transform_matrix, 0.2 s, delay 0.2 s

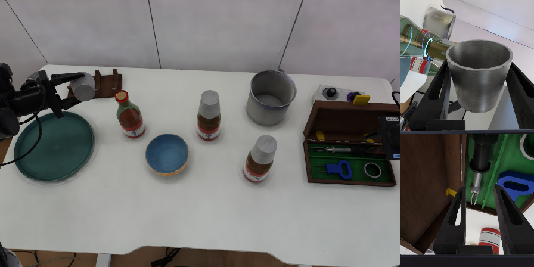R 418 -442 84, 23 25 -94, -96 -8 -26, 30. L 489 301 206, 49 -86 -14, 35 5 93, 54. Camera 52 -4 790, 48 2 -88, 4 -100 0
right matrix: 0.145 -0.962 0.231 0.418 -0.964 -0.085 0.252 -0.442 -0.222 -0.260 -0.940 0.084; gripper: 0.030
left matrix: 0.798 0.353 0.488 0.489 0.504 0.054 -0.862 0.301 -0.331 0.934 -0.135 0.206; gripper: 0.054

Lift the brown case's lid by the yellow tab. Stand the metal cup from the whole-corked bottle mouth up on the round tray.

right matrix: 0.058 -0.976 0.210 0.416 -0.959 0.004 0.283 -0.448 -0.277 -0.218 -0.936 0.065
left matrix: 0.707 -0.326 0.627 0.486 0.490 -0.413 -0.768 0.378 0.509 0.851 -0.132 0.168; gripper: 0.014
